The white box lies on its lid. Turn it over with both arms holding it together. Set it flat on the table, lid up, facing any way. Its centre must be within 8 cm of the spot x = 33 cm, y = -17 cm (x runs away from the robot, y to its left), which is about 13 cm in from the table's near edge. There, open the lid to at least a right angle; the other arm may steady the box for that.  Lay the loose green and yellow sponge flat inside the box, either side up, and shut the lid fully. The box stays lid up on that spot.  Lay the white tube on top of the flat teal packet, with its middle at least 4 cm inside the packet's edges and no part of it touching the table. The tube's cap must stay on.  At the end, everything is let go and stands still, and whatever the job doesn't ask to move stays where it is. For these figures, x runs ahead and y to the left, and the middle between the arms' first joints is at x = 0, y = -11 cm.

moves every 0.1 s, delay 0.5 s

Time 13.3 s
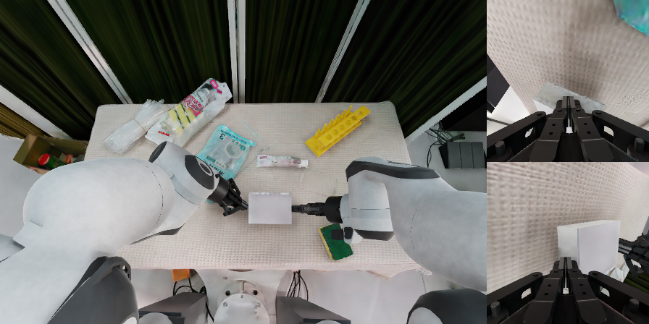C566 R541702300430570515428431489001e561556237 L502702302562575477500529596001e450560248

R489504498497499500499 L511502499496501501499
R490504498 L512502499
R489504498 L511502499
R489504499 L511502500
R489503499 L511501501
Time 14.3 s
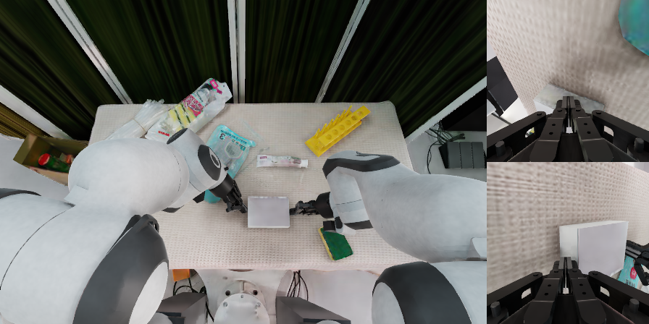C566 R541709299437578502422437501001e556559243 L502709301553575460501547588001e453566257

R488499499 L510500500
R488499499 L510500500
R488499499 L510500500
R488499499 L510500500
R488499499 L510500500
R488499499 L510500500
R488499499 L510500500
R488499499 L510500500
R496501499 L499501500501501498499
R504502499 L487502499503502498499
R508498501 L487495496508507497499
R514494504 L492487493512511496499
R508487506499500499499 L500480492514513496499
R503484507 L499483491514513497499
R497486509499499498499 L499490490513512497499
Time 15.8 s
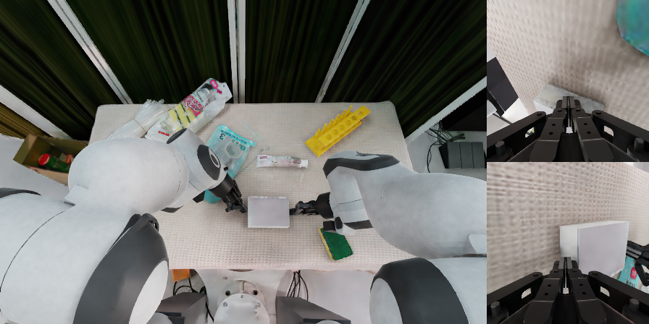C566 R541709299436576501424436501001e557559243 L500710301554574460503546589001e452565256

R494489511 L501492488513512496499
R491495511498500498499 L505496487513512496499
R489497513 L507499485514512496499
R488500512 L508500485514512496499
R487502513500499499499 L508500485514512496499
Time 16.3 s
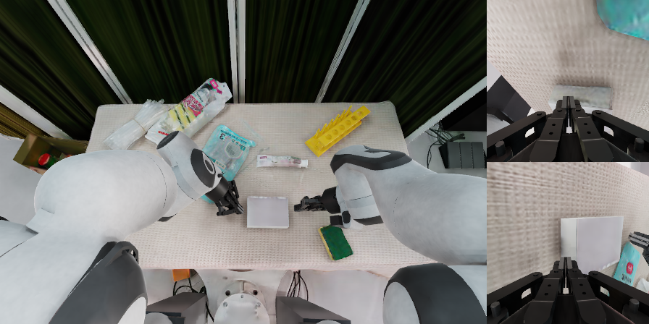C566 R544703303436577500423436501001e558558241 L498703298552579466528522594001e450560248

R487502512 L506499486513512496499
R486502513499500498499 L507499486513512495499
R487501513 L507499485514512495499
R487502513 L507499485514512496499
R487502512 L507500485514512496499
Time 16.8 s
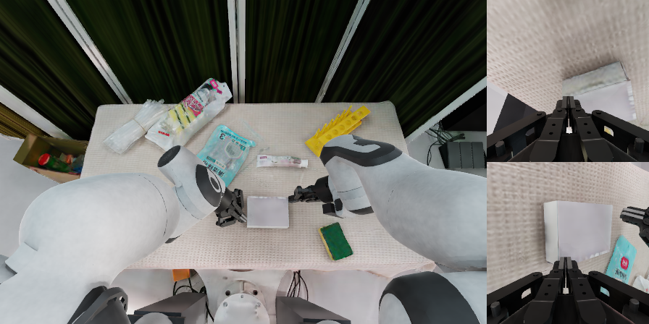C566 R538701309438578498422438501001e556558241 L501702291551582474550496586001e450556241

R487503511499500499499 L508499486514512496499
R485504510 L509500491514512495499
R484505509499500498499 L511501493514512496499
R484507506 L513502499513512495499
R484508504500500498499 L514504500513512496499
